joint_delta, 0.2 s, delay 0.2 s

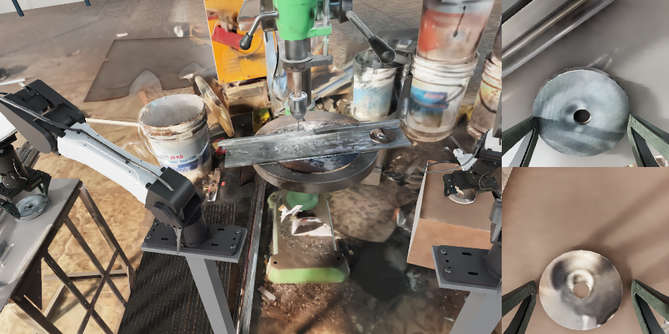R joints -16 179 121 -15 -10 -29, 523 -404 244, 32 9 -94, 25 -97 0, 98. L joints 80 152 127 -53 0 0, 96 823 479, 3 20 -98, 99 -17 0, 89. Camera -413 4 1065, 75 24 -61, 22 -97 -11

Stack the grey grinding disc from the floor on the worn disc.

R500505502499498497469 L500500502498500500509
